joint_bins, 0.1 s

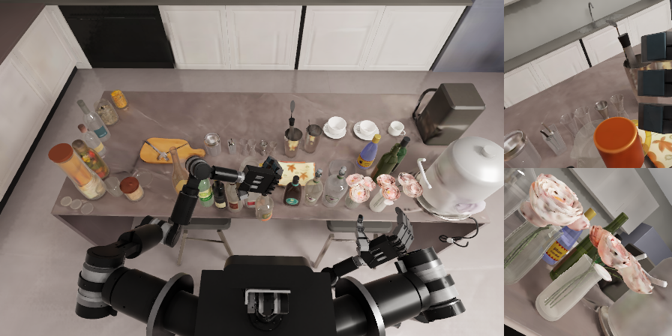R joints 97 -74 -123 -49 85 -125 -9, 351 -455 230, 94 3 -35, -3 100 0, 114, tips -112 -40 144, -162 -174 131, -136 -196 131, -109 -214 123. L joints -122 -80 -82 91 -51 -84 -63, 539 47 289, 87 35 -34, 40 -91 8, 68, tips -113 57 137, -125 134 139, -101 153 137, -77 173 129. Camera -153 16 1364, 55 2 -83, 2 -100 -1

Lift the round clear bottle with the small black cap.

128 128 128 128 128 128 128 255 128 128 128 128 128 128 128 128 128 128 128 128 130 126 131 136 132 126 121 152 128 128 128 128 128 128 128 128 128 128 128 128
